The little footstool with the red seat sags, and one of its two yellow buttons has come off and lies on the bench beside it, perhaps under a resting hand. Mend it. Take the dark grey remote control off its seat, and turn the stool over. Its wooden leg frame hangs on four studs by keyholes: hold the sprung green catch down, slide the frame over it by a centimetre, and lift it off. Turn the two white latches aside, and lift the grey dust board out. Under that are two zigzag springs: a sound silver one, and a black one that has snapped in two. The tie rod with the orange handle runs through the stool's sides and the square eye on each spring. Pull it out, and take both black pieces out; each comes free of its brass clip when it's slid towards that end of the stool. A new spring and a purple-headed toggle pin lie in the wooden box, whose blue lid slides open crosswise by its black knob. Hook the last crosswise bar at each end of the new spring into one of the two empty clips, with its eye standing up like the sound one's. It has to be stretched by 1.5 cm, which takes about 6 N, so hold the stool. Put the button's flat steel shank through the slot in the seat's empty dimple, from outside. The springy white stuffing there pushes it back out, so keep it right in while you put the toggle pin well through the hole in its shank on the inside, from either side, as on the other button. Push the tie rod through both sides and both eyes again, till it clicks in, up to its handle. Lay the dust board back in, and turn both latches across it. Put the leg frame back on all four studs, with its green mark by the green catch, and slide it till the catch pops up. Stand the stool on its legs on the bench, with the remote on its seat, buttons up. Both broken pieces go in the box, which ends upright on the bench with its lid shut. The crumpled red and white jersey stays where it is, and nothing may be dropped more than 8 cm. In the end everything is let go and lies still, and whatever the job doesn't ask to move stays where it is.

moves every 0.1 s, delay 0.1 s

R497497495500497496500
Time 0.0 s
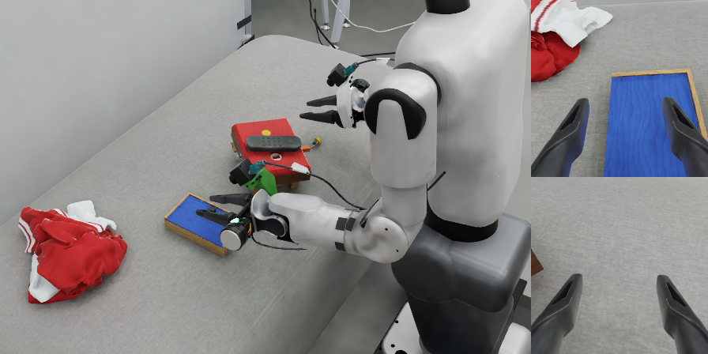C540 R523706557412529537536494593041e594680519 L477703479414523545548507588041e549679440

R494494490500493492500
R487487480500487486500
R483482473499482480500
R480478469500479478500e485500518
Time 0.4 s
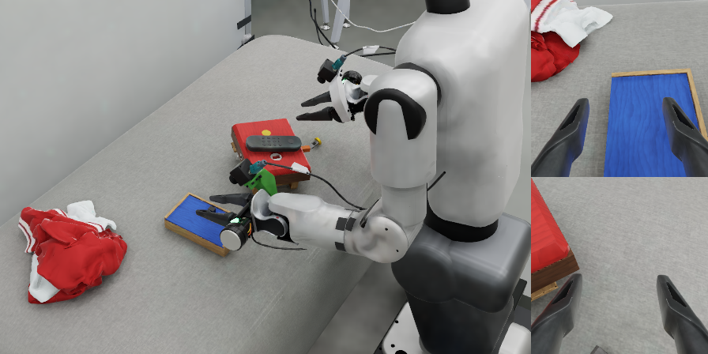C540 R519703550414546523521490597041e593679520 L477703479414523545548507588041e549679440

R478477468500478477500e474499522
R478476467500477477500
R478475467500478477500
R478475469500479479500
